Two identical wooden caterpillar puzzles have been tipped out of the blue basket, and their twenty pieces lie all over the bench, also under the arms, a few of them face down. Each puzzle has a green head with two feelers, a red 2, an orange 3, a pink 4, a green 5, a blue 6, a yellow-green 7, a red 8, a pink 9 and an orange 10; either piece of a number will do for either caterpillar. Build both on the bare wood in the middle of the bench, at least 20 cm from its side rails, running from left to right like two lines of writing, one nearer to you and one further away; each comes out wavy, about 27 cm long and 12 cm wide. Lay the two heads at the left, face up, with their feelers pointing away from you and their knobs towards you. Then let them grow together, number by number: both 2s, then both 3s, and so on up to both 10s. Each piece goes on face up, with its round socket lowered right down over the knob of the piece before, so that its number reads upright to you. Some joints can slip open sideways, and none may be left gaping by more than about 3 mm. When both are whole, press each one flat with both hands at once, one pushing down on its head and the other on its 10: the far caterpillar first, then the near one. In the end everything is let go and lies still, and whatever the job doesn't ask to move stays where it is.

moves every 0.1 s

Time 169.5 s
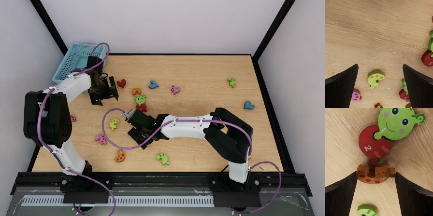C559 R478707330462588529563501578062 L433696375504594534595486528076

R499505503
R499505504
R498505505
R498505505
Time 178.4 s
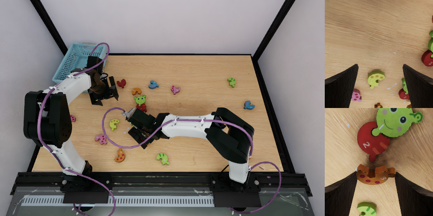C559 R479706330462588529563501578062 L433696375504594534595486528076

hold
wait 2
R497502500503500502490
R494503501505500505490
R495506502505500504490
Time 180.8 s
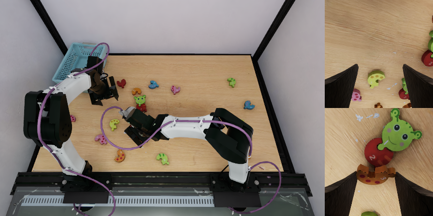C559 R473704332455583533562503578062 L433696375504594534595486528076

R509516500498500495490
R507511500499500496490
R505506500
R504504500
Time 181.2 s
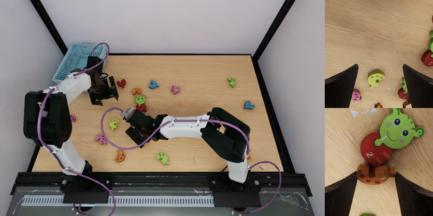C559 R475707332458585532563502578062 L433696375504594534595486528076

R504503499
R504503499
R503502499
R502502499
R502502499
R502502499
R502502499
R502502499
R502502499
R502502499
R502502499
R502502499
R501496500500500501490
R499490500501500502490
R499489498
R500489497
R504487495
R508485495501499503490
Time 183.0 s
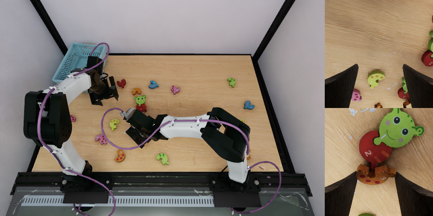C559 R476708332458585532562501578062 L433696375504594534595486528076

R510485495501499503490
R507486495501499503490
R502488495501499503490
R499488496501499504490
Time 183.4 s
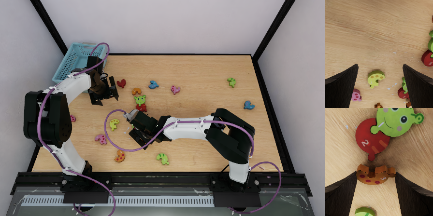C559 R479708331459586532562501578062 L433696375504594534595486528076

R497489498501499504490
R496490501501499504490
R494491502501499504490
R493491503501499504490
R493491503501499504490
R493491503501499504490
R493491502501499504490
R493491502501499504490
R493491503501499504490
R493492502501499504490
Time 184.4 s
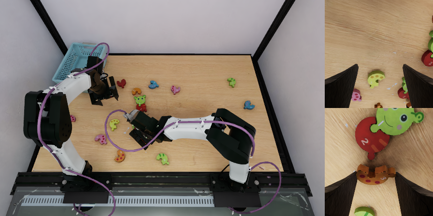C559 R479708331459586531562501578062 L433696375504594534595486528076

R493492502501500504490
R493492502501500504490
R493492501501500503490
R495493501
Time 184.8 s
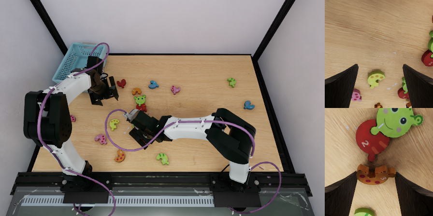C559 R479707331458585532562501579062 L433696375504594534595486528076

R496494500
R496494501
R496494500
R497495500
R497496500
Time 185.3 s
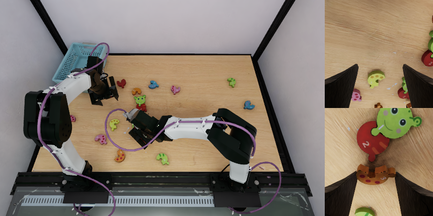C559 R478706331457585532562501579062 L433696375504594534595486528076

R498497500
R498499500
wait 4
R500503500499502499490
R499505500499503498490
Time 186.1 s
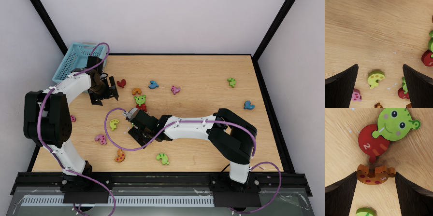C559 R477705332456584533562502578062 L433696375504594534595486528076

R499508502499503498490
R501512503499502498490
R505517501499501496490
R506519501499501495490
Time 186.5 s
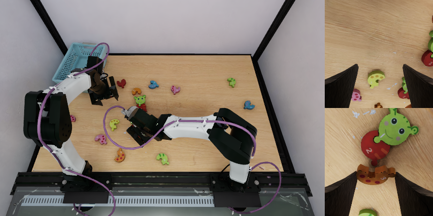C559 R476704332455583533563503578062 L433696375504594534595486528076

R505519500499500495490
R504520501498500495490
R503519502499500495490
R502518502499500496490
R502517502499500496490
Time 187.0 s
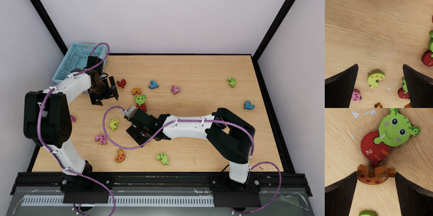C559 R475704332455583533563503578062 L433696375504594534595486528076

R502516502499500496490
R501516503499500496490
R501516503499500496490
R502516503499500496490
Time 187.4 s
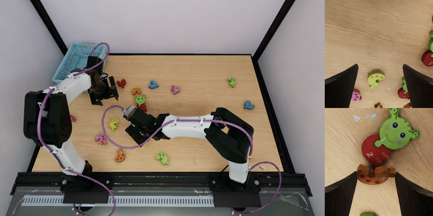C559 R474704333455583533563503578062 L433696375504594534595486528076

R504516502498500495490
R505516502498500495490
R505516502498500495490
R508518500498500495490
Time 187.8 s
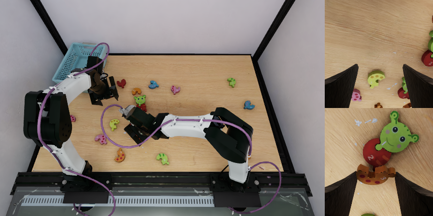C559 R473703334454582534563503578062 L433696375504594534595486528076

R509519500498500494490
R509519499498500494490
R509519499498500494490
R508518499498500495490
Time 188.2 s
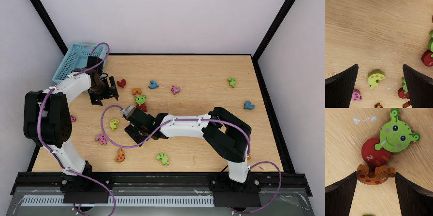C559 R473706334456583533563503577062 L433696375504594534595486528076

R507512500499500496490
R505506500
R504504499
R503502499
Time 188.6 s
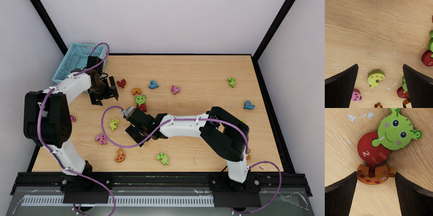C559 R474707334457584533563502577062 L433696375504594534595486528076

R503502499
R503502499
R503502499
R503502499
R503502499
R503502499
R503502499
R503502499
R503502499
R501496499500500500490
R499490500501500502490
R500489499501501502490
R502489497501502501490
R504488493500506501490
R505487490500509501490
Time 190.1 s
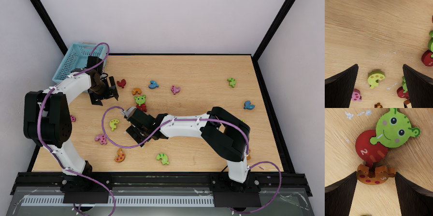C559 R476708334459585534565501576062 L433696375504594534595486528076

R505486489500512502490
R502486489500510502490
R498487489500505503490
R496488491500502504490
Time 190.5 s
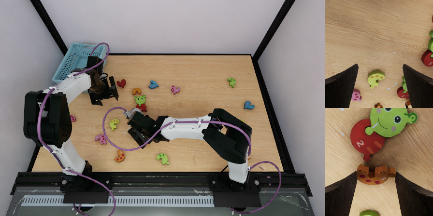C559 R478708332463586536570499572062 L433696375504594534595486528076

R494489495500501504490
R493490498500501504490
R490491499500501504490
R490492500500501504490
R490492500500501504490
R489492500500501504490
R489492500500501504490
R490492500500501504490
R490492500500501504490
R490492500500501504490
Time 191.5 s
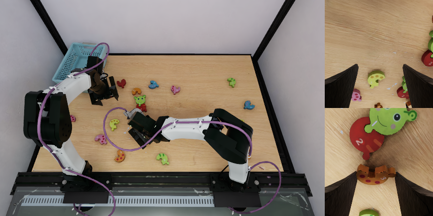C559 R479708332463586536570500572062 L433696375504594534595486528076

R490492500500501504490
R490492500500500504490
R490492501500500504490
R491493500500499503490
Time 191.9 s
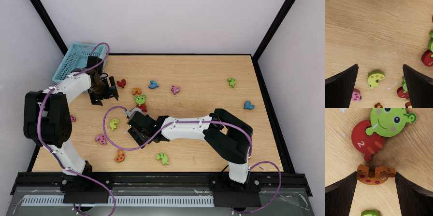C559 R477707332462585537571501571062 L433696375504594534595486528076

R494495499
R496498499
R499500498
hold
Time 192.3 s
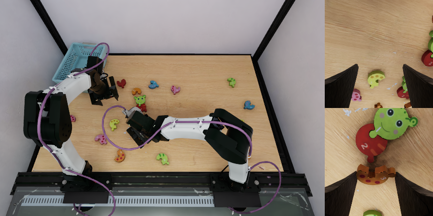C559 R476706332461585536570502571062 L433696375504594534595486528076

hold
hold
hold
R498501499
R496502498501499499490
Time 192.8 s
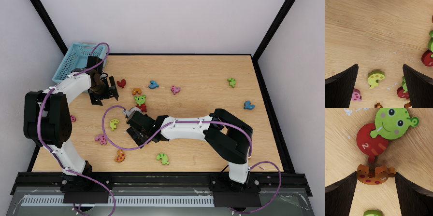C559 R476706332461585536570502571062 L433696375504594534595486528076

R495503499
R495504501
R498507503
R500509504
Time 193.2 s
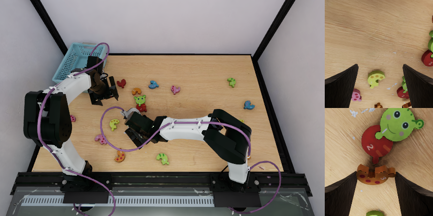C559 R475706331460585536569502572062 L433696375504594534595486528076

R501509504
R501508505
R500506506
R500506506
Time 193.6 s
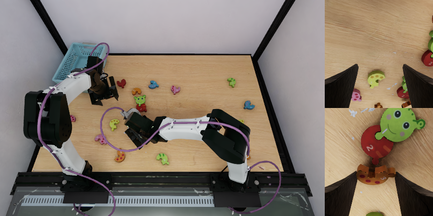C559 R474707331460585535569502572062 L433696375504594534595486528076

R500506507
R499506508
R498505509
R497503509
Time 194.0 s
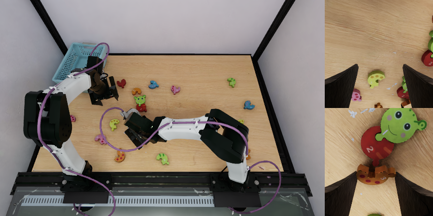C559 R474708331461585535569502572062 L433696375504594534595486528076

R498503509
R499503508
R499502508
R500502507
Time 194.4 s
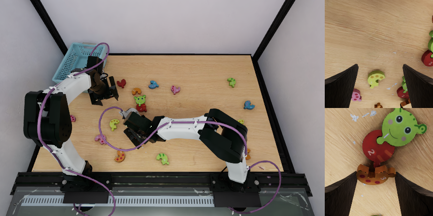C559 R473707332460584536569502572062 L433696375504594534595486528076

R500503507
R502504506
R503504506
R503505506
R503504505
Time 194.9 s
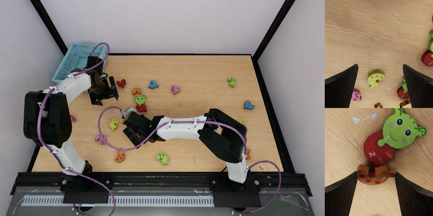C559 R472707332460584536569502572062 L433696375504594534595486528076

R503504505
R503503504
R503503503
R503502501
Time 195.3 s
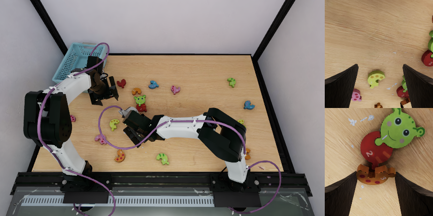C559 R472707333460584536569502572062 L433696375504594534595486528076

R502502500
R502501499
R502501499
R502501500
R502501500
R502502500
R502501499
R502501500
R502501499
R501501499
R500496500500500501490
R499490500501500502490
R500489498
R500488497
R504487495
R508485493502499502490
R509485492502499502490
R509487492
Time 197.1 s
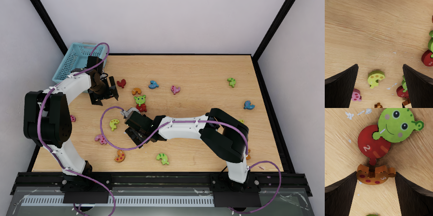C559 R475707332461585536569501572062 L433696375504594534595486528076

R505489494
R502489495502500503490
R499489499502500503490
R497490502502500503490
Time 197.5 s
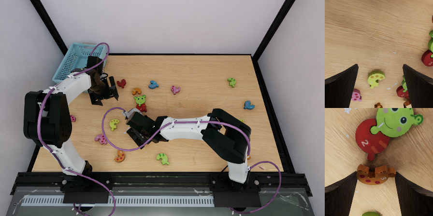C559 R476708332461585536569501572062 L433696375504594534595486528076

R496491503502500503490
R495492503502500503490
R494492502502500503490
R494492502502500503490
R494492502502500503490
R494492502502500503490
R494492502502500503490
R494492502502500503490
R494492502502500503490
R495492502502500503490
R495492502501500503490
R496493501
R498494501
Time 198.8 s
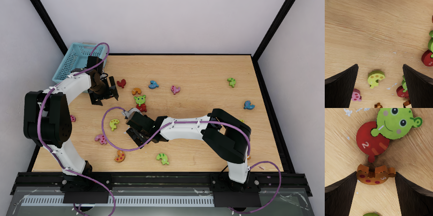C559 R476707332460584536569501572062 L433696375504594534595486528076

R498494500
R498494500
R499496500
hold
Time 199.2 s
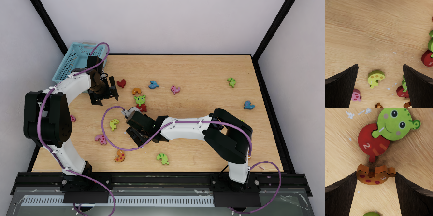C559 R475706332459584537569502572062 L433696375504594534595486528076

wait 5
R499503500499500499490
R499505500499501498490
R498507501
R498510502
